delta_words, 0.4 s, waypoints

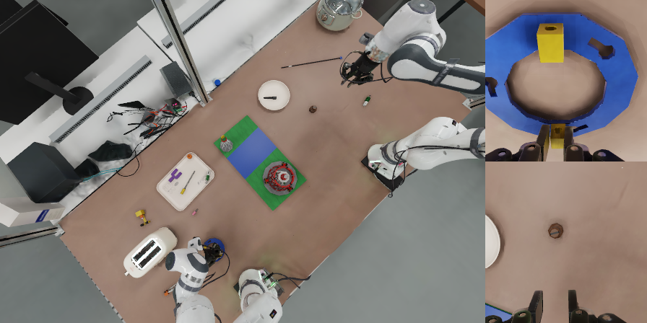R 469 833 473, -10 99 -11, 92 5 -40, 25. L -132 1150 -363, 48 86 -20, 39 0 92, 14. Camera 1181, 0 99 14, 100 0 0

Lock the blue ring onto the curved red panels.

R right 0 tipaway 0 close 1 L right 69 up 109 away 91 ccw 15 tipleft 1 close 14
